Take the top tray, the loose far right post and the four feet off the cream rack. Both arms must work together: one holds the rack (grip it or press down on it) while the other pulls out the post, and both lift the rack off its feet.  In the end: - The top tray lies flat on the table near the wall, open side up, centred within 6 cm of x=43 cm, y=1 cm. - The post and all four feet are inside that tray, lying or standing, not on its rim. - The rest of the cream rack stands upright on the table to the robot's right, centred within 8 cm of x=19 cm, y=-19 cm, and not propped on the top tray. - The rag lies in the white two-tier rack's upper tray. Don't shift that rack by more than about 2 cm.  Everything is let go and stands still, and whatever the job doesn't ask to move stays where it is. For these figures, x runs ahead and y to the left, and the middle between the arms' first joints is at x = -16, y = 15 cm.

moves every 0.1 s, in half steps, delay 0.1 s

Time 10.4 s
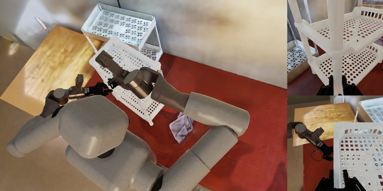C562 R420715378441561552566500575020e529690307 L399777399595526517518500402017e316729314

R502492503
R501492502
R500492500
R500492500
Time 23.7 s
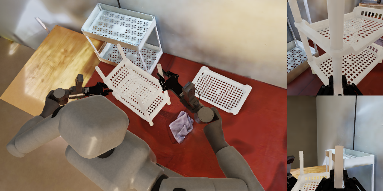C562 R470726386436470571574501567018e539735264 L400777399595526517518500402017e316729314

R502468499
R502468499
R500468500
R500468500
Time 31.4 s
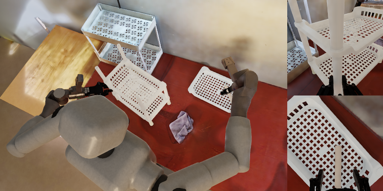C562 R550796386492594532597500524065e533734287 L400777399595526517518500402017e316729314

R425514486536480518500e490566416
R425494476545480517500e485568392
R433472463548484514500e481560380
R443452457547486510500e476544381
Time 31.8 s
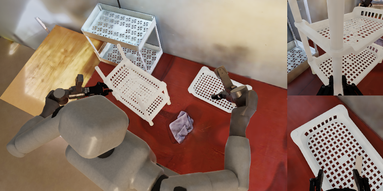C562 R536794385476580555592501538065e531744271 L400777399595526517518500402017e316729314

R454442455541490505500e477528392
R465444459533494501500e481514414
R477464472520496500500e487506445
R489490486507498500500e493502478
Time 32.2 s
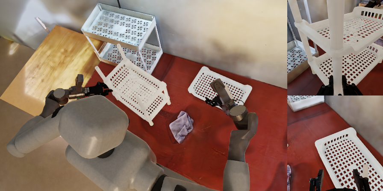C562 R528782378470562573590492544065e528750252 L400777399595526517518500402017e316729314

R498500497
hold
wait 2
R485506504503498500500e493506498
R438522511512494503500e474524492
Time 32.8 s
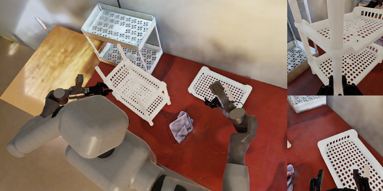C562 R527782377470560574589491544065e526751249 L400777399595526517518500402017e316729314

R374536518524492509500e447544479
R321538513531492519500e421556467
R301514503539496529500e403556457
R310482492541504535500e395548449
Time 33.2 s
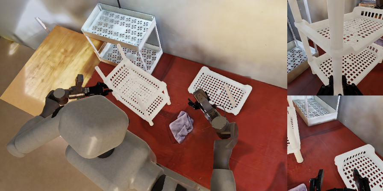C562 R502785381464541583589487545065e516758245 L400777399595526517518500402017e316729314

R344462481537512537500e398534446
R387454479531514535500e414522454
R435468483518510524500e443510470
R473488490506504511500e475504486
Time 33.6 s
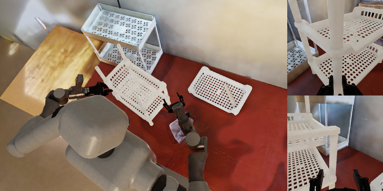C562 R475777379465510593593497536065e499765236 L400777399595526517518500402017e316729314

R492498496
hold
hold
hold
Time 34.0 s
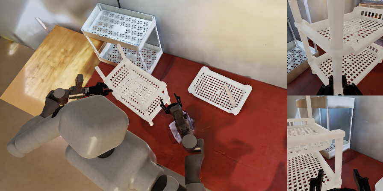C562 R473776378466508594594499535065e496765235 L400777399595526517518500402017e316729314

R497502512500500500493
R492502523500500500493
R491502529500500500486
R494502529500500500486
R493502528500500500486
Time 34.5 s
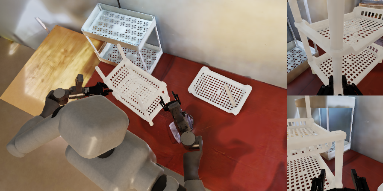C562 R472777382466508594594500535053e495767239 L400777399595526517518500402017e316729314

R493502525500502500486
R494500519500502500486
R497500510500500500486
R501500504500500500486
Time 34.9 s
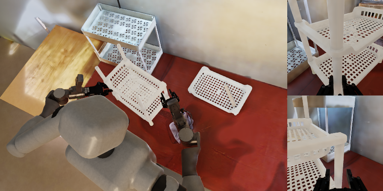C562 R471777386466508594594499534034e494768243 L400777399595526517518500402017e316729314

R501502502500500500486
R498502501500500500486
R498502501500500500487
R501500502500500500490
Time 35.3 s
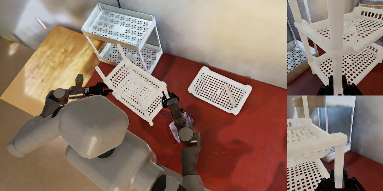C562 R470777386466508594594499534017e494768243 L400777399595526517518500402017e316729314

R501488502500500500493 L500488500
R501476502500500500494 L500476500
R503468500 L501468502
R503468500 L500470500
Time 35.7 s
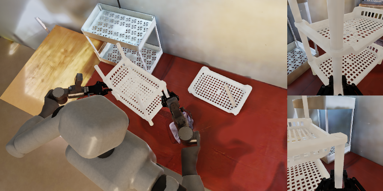C562 R470774386466509594594500534017e494768243 L400775399595526517518499402017e316728313

R502468499 L500470500
R500468500 L500468500
R501474502 L500476500
R501486502 L500488500
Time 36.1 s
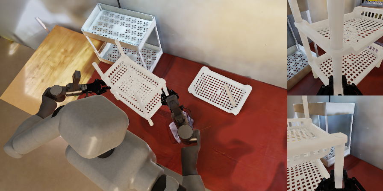C562 R471768386466509594594500534017e495768243 L400769399595526517518500402017e315726312

R502496499
hold
hold
R511498494500500500484 L509498496500502500483
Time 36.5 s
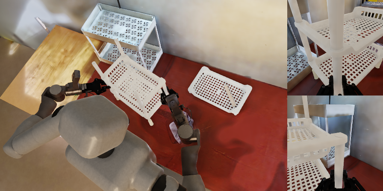C562 R471767386466508594594499534017e495768243 L400768399595526517518500402017e315726312

R520496487 L521498492
R528496484500504500490 L528496491
R528496484 L528496491500504500490
R528496484500504500490 L527496493
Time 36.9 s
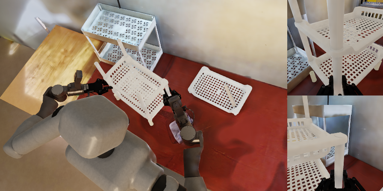C562 R474767384467509594594500533017e496767241 L403767398595526516517500401017e315726312

R528496484 L530498493500504500490
R528496484500504500490 L530498493
R518496491 L519498496
R518498491502504499490 L518498494500504500490
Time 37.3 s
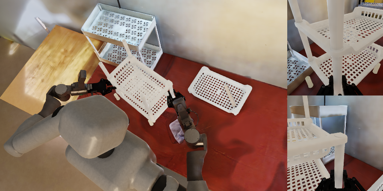C562 R479766381469509595595500531017e497766237 L409767396596526514515499401017e315726313

R523498488 L522500493
R528498484500504500490 L528500491
R530498483 L529500489500504500490
R529498481500504500490 L528500491
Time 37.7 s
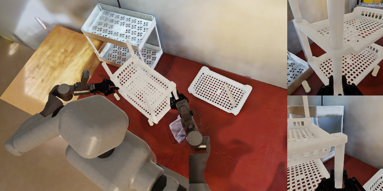C562 R483766378471509595596500529017e498764234 L413766395596526512513499401017e315727315

R527500483 L528500491500504500490
R528500484500504500490 L528500491500504500490
R526498485500504500490 L526500491
R526498485502504499490 L526500491502504499490
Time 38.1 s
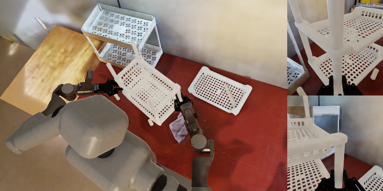C562 R488766375473509596596500527017e499762231 L418766393596526510511499401017e315728317

R527500483502504499490 L527500490
R529500481500504500490 L529500489500504500490
R529500481500506500490 L529500489500504500490
R528498484 L528500491500504500490
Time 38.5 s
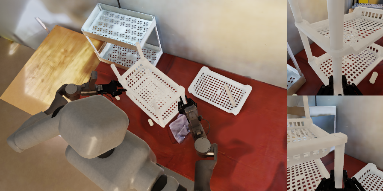C562 R493766371475508596597500525017e500760227 L423766391596526508509500400017e315728319

R528500484 L528500491500504500490
R527498483500504500490 L527500490500504500490
R525500484 L524502489
R525500484500504500490 L526500491501504502490
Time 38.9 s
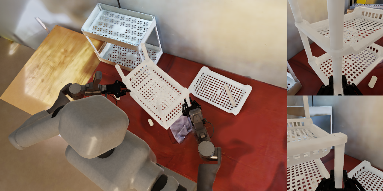C562 R497766368477508597597500523017e500758224 L429766389596526506506499400017e315730322

R527500483 L527500490
R529500481500504500490 L529502489500504500490
R527500483500506500490 L527502490500504500490
R526498481 L527500490500504500490
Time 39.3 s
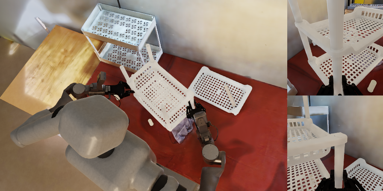C562 R502766365479509597598500521017e501756221 L434766387596526504504499400017e316731325

R527498480 L529500489502504499490
R529498481502504499490 L529500489502504499490
R524500485 L523500491
R523502483500504500490 L524500489500504500490
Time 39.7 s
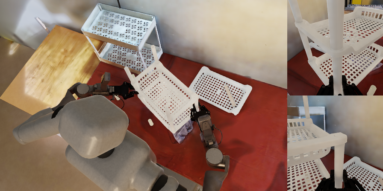C562 R507766361481508598598500519017e501753217 L439766385597526502502500400017e316732328

R526500481 L526502488e502502526
R527500480500504500490 L528500487500504500490
R526500481500506500490 L526500488501504502490
R526500481 L526500488501504502490
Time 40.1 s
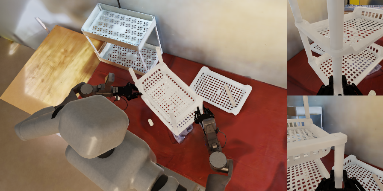C562 R511766357484508598599500517017e501751215 L444766383597526500500500400017e317733332

R526500481 L528500487500504500490
R527500480500504500490 L528502487500504500490
R524500482 L524500489
R523500483500504500490 L524500489500504500490
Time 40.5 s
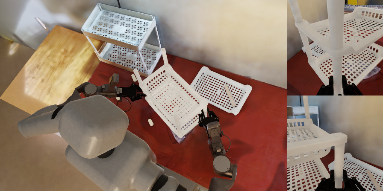C562 R516766354486508599599500514017e500749212 L449766381597526498498499400017e318735336

R524500482 L524500489500504500490
R525500479500504500490 L525502487500504500490
R527500480 L526502485503504500490
R527500480500506500490 L528500487503504500490
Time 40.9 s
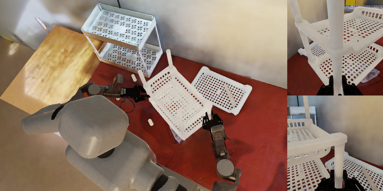C562 R520766350488508599599500512017e500747210 L454767379597526495495499400017e320737339

R527500480 L528500487500504500490
R525500479 L526502485500504500490
R523500483500504500490 L523502488
R523502483 L522502489500504500490
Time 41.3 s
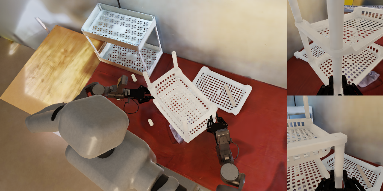C562 R524766346490509599599500510017e499745208 L459767376596526493493500400017e322740342

R523502481500504500490 L523502488
R526502478 L526504485500504500490
R526504478500506500490 L526504485500504500490
R526502478 L526504485500504500490
